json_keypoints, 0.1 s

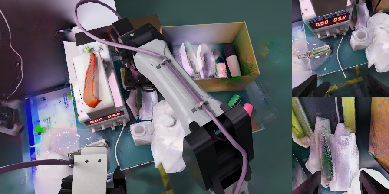R 413 35 79, 10 -2 -99, 6 -100 3, 45. L 149 97 223, 62 6 -78, 9 -100 -1, 56. Camera 149 -4 660, 36 6 -93, 7 -100 -3
{"right": {"points": [401.5, 38.5, 198.7, 411.3, 68.0, 78.3, 415.3, 2.9, 80.3]}, "left": {"points": [75.0, 89.9, 317.0, 152.8, 59.2, 222.9, 146.0, 135.1, 223.3]}}

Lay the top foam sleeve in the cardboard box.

{"right": {"points": [412.8, 37.2, 185.0, 416.7, 61.6, 63.9, 422.1, 2.8, 66.7]}, "left": {"points": [75.0, 89.9, 317.0, 152.9, 59.1, 222.9, 146.0, 135.2, 223.3]}}
